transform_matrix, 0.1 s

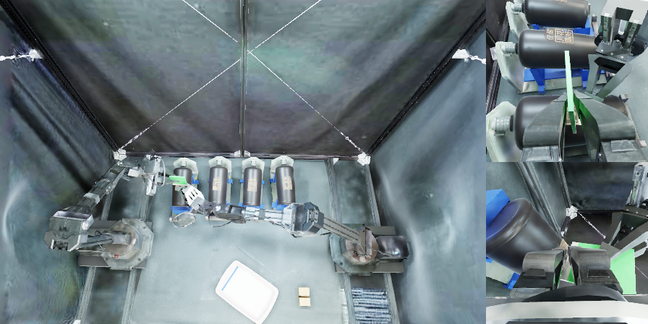R 202 255 143, 50 80 -34, 22 27 94, 0. L 223 262 186, 0 -87 -49, -100 3 -6, 3. Camera -227 -1 1260, 45 0 -89, 2 -100 1
right matrix: -0.840 0.223 0.495 0.202 0.541 0.265 0.798 0.255 0.046 0.938 -0.343 0.143; gripper: 0.000
left matrix: -0.067 -0.998 0.005 0.223 -0.489 0.029 -0.872 0.262 0.870 -0.061 -0.489 0.186; gripper: 0.003

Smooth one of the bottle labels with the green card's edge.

right matrix: -0.836 0.233 0.497 0.205 0.547 0.274 0.791 0.253 0.048 0.933 -0.356 0.138
left matrix: -0.075 -0.997 0.031 0.253 -0.505 0.011 -0.863 0.264 0.860 -0.080 -0.504 0.192; gripper: 0.000
